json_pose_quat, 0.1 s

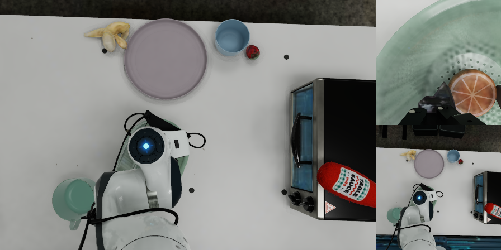R 462 114 16, 0 0 -100, -56 -83 0, 52. Camera 450 51 1013, 9 -3 -100, 2 -100 3
{"arm": {"position": [0.462, 0.114, 0.016], "rotation": [0.000, -0.957, 0.292, 0.002], "gripper": 0.052}}

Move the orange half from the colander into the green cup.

{"arm": {"position": [0.462, 0.114, 0.025], "rotation": [0.000, -0.957, 0.292, 0.001], "gripper": 0.013}}
